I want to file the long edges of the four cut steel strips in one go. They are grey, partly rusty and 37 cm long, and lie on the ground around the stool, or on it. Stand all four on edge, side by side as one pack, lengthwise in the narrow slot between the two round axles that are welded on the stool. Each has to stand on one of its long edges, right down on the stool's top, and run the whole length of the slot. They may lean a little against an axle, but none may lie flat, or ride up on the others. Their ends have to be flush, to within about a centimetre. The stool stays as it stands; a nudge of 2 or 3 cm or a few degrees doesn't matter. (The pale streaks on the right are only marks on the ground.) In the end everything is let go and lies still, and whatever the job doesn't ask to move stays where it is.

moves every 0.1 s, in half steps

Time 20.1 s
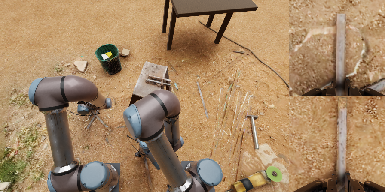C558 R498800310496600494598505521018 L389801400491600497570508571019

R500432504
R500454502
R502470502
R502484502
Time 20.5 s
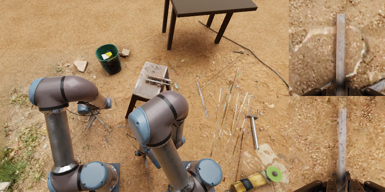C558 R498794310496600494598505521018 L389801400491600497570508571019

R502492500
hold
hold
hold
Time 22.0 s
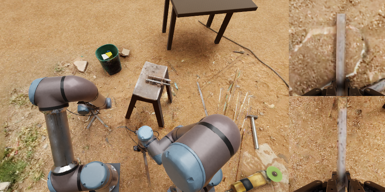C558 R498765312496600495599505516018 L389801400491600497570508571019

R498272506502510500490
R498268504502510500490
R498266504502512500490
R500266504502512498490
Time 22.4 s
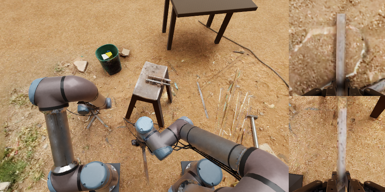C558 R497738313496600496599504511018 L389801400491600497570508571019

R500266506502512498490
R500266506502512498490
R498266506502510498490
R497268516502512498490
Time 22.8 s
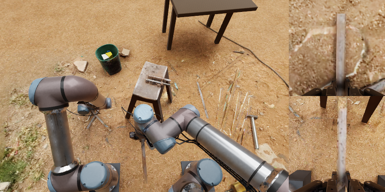C558 R497710314497600497600503507018 L389801400491600497570508571019

R496270526502512500490
R495286560502516498490
R493304594504518498490
R491352638504526498490
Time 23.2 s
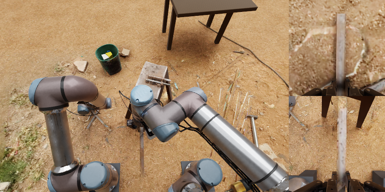C558 R496685320497600498600503501018 L389801400491600497570508571019

R489396674506530496490
R489452698506532496490
R487494714506534496490
R487526720506532496490
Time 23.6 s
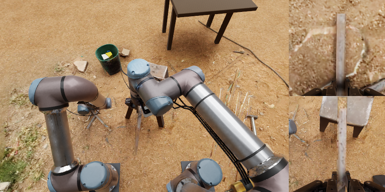C558 R495676342498600500599502488018 L389801400491600497570508571019

R487546722504532498490
R490554708504528498490
R491556694504526498490
R491550666504522498490
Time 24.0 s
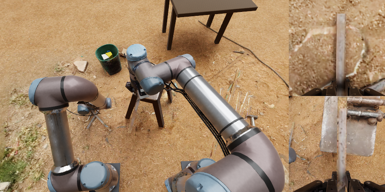C558 R493682367499600502597501476018 L389801400491600497570508571019

R493542642504518498490
R494532608502514498490
R496524582502510498490
R496516552502506500490
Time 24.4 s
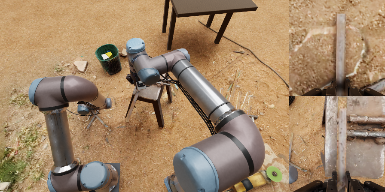C558 R493686381500600503595501470018 L389801400491600497570508571019

R498508532
R499504518
R499502510
R500500506
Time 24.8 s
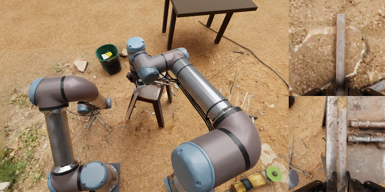C558 R493687384500600504595501469018 L389801400491600497570508571019

R498500504
hold
hold
hold
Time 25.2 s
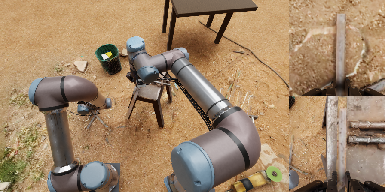C558 R492687384500600504595501469018 L389801399491600497570508571019

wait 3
R494514502 L500486500
R488528503 L500472500
R484544505 L500450500
R482558505 L500434500
R486556505 L500422500
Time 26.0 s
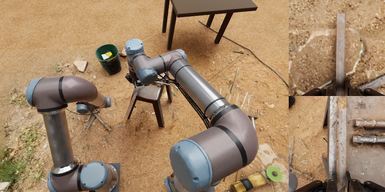C558 R490691385500600504595501469018 L389797400491600497570508571019

R490550503 L500414500
R496536502 L500410498
R498522500 L500408498
R500514500500502500515 L500420498
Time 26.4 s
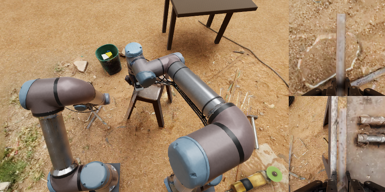C558 R489696386500600504595501469018 L389786400491600497570508571019

R500508498500502500515 L500432498
R500504498500502500515 L500454500
R500504498498500500515 L500470500
R500502498498500500514 L500484500
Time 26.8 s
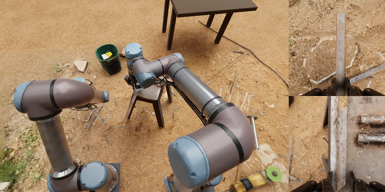C558 R489696386500600504595502468033 L389780399491600497570508571019

L500492500
hold
hold
hold
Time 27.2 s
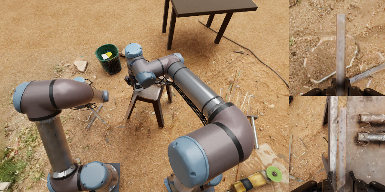C558 R489697385500600503595501468033 L389779400491600497570508571019

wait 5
R502484500 L506486500500504500490
R500468500 L510474499500508500490
R508436501 L524434500500516500490
R514406501 L538398501500524500490
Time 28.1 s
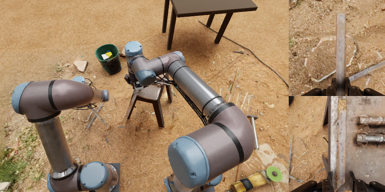C558 R490694385500600503595501468033 L390777399491600498571508570019

R560404505502496500500 L554354500500534498490
R604412508500494498500 L566320499500542498490
R656434512500490498500 L576296498500548496490
R695454515500488498500 L580282498500552496490
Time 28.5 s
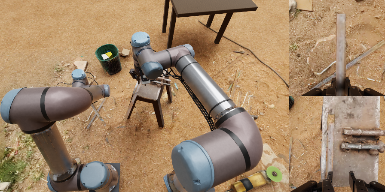C558 R500683387500600504595501470033 L397756400492600499582507557019

R721468515500486498500 L582276498500554496490
R736480514498486498500 L584270499500554496490
R742484515498486498500 L586270499500554496490
R744486515498486498500 L589270497500554496490
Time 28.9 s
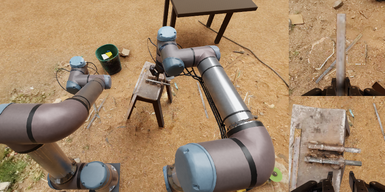C558 R528679389501600503597500476033 L407729400494600501593506537019

R746494515498484498500 L599276496500556496490
R746500515498484498500 L611282495500560496490
R743516519498484498500 L633300492500562496490
R743532521498484498500 L653316490502566496490
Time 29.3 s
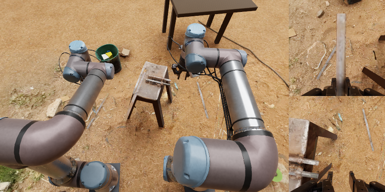C558 R557679392502600503598499482033 L420703399495600502599504514019

R735556526498484498500 L680346486502560496490
R730578530498482498500 L700374483502556496490
R716606533498482498500 L718412479500550496490
R706628536498482498500 L730444478500544498490
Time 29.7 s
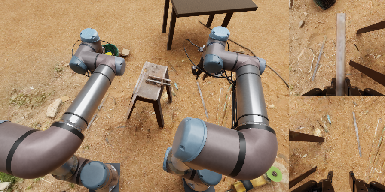C558 R582686395502600502599498488033 L440688398497600504600503493019

R688652539498482498500 L729476476500540498490
R671672539498482498500 L725500475500536498490
R653688542498484498500 L698514477500530498490
R639700543498484498500 L674522481500524498490
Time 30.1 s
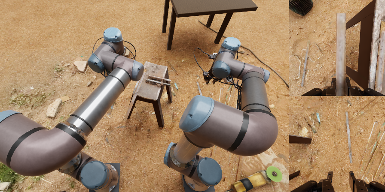C558 R606707401503600502600497496033 L469685395499600504597502475019

R627704542498484498500 L632524484500518498490
R617704541498486498500 L599520488500514498490
R602684536498486498500 L563514493500508500490
R588664531498488498500 L539510495
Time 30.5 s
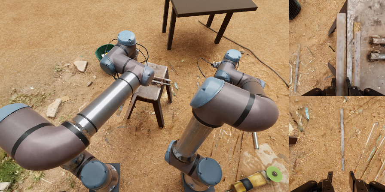C558 R621730407504600502600496503033 L482688394500600504595501469019

R567626521500492500500 L520506498
R549596516500494500500 L510504499
R531562508 L506502500
R518538505 L504502500
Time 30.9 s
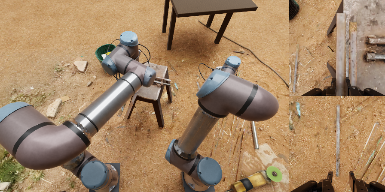C558 R627742409504600502600496505033 L484688393500600504595501469019

R508520503
R504510500
hold
hold
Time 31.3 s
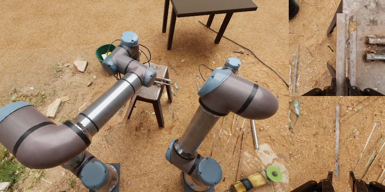C558 R629745409504600502600496506033 L484688393500600504595502469019

hold
R498496500
R498496500
R498496500
R498496500
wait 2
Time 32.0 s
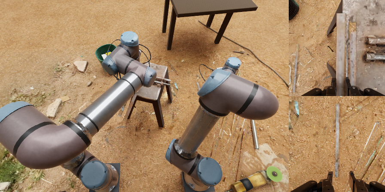C558 R629745409504600502600496506033 L484688393500600504595502469019

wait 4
L513508493
L527518488
L540532481
L548546478
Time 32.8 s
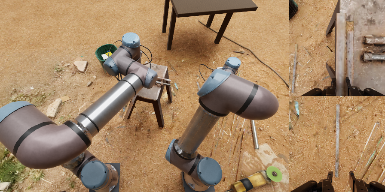C558 R628745409504600502600496506033 L487690392500600504595501469019

L540546481
L527546486
L517534491
L508524497
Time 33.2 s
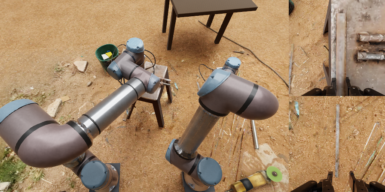C558 R628745409504600502600496506033 L490694391500600504595501469019

L504514498500500500515
L502510498500500500515
L502506498500500500515
L502504498498500500515
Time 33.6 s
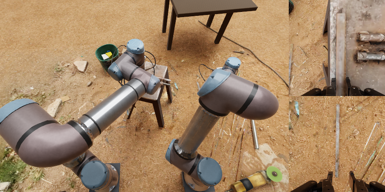C558 R628745409504600502600496506033 L491696391500600504595501469026

L502504498498500500514
hold
hold
hold
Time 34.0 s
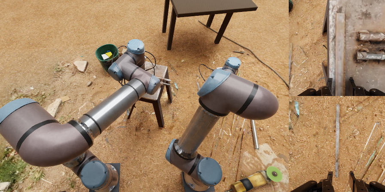C558 R628745409504600502600496506033 L491696390500600504595501469033

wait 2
R500512506 L498482502
R499522514 L498466502
R497554534 L484436505
R496584554 L469412508
R494612572 L416422518
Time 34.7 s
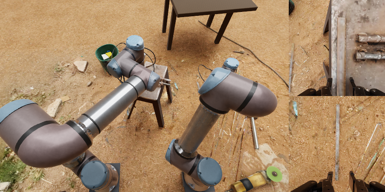C558 R628749412504600502600496506033 L490692391500600503595501469033

R493634586 L367442528500500502500
R493648594 L321468536
R492654598500498502500 L288488542498502504500
R492656598 L272508545
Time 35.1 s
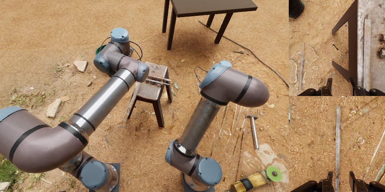C558 R628767423504600502600496506033 L471685395499600503595502469033

R492656598 L262520548
R491644590 L266550548496502504500
R492630580 L272576547
R493602562 L292614544496500504500
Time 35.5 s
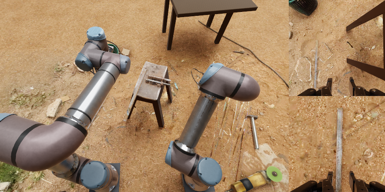C558 R628784434503600501600497507033 L443690401498600502595502468033

R494578548 L310646539
R496550530 L339678532496500504500
R497530518 L363700528496500504500
R497516510 L392720522496502504500
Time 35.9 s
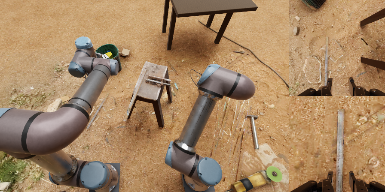C558 R627791438503600501600497507033 L423710406497600500595503468033

R498508506 L414732517496502504500
R496504504 L431740515
R496502502 L441744511496502504500
L447746510
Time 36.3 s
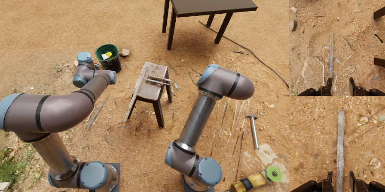C558 R627792439503600502600497507033 L414738409496600498594504467033

L449746510496500504500
L451742508
L453736508496500504500
L457712507
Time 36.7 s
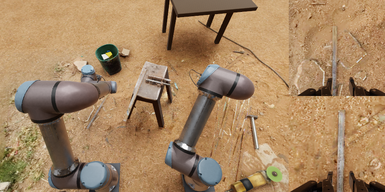C558 R627792439503600502600497507033 L409763410495600497594504467033

L463688505
L471644506
L478608504
L484568503
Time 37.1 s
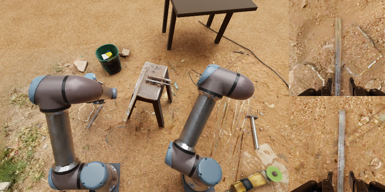C558 R627792439503600501600497507033 L405786411494600496594504467033

L490540501
L494520500
L496510500
L496504500
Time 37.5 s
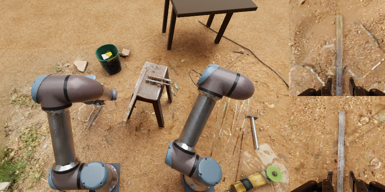C558 R627792439503600502600497507033 L404789411494600496594504467033

hold
hold
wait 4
R502512500 L500510500
R502524502 L500522500
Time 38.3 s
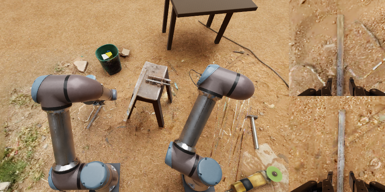C558 R627792439503600502600497507033 L404790411494600496594505467033

R504548502 L498548498
R504572502 L498570498498502498500
R504578502 L496576498
R504576500 L496574498
